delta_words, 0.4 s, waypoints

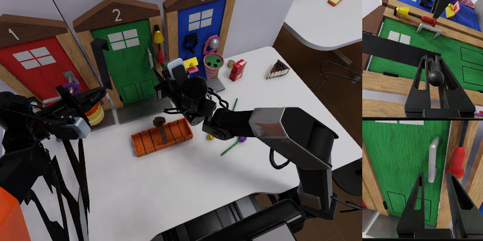R -66 436 413, -56 -1 83, 83 -1 56, 22. L -201 408 308, 73 7 68, 18 94 -29, 11. Camera 677, 0 88 48, 100 0 0

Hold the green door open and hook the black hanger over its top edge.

R left 2 down 1 near 1 tipaway 0 close 1 L right 2 up 6 away 3 tipaway 2 cw 1 tipleft 1 close 11
